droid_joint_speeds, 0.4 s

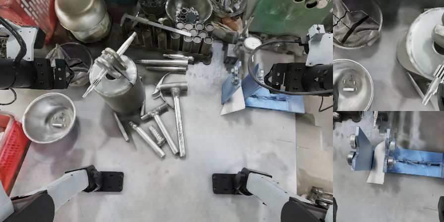R joints -12 76 97 -84 -7 -11, 274 -303 307, 46 2 -89, 1 -100 -2, 98. L joints 13 77 98 -83 7 12, 281 306 311, 48 -2 -88, -2 -100 1, 98. Camera 53 -2 730, 30 2 -95, 2 -100 -1

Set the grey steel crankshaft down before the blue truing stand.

[0.00, 0.00, 0.00, 0.00, 0.00, 0.00, 0.00, -0.75, 0.21, 0.31, -0.20, -0.56, -0.87, 0.00]
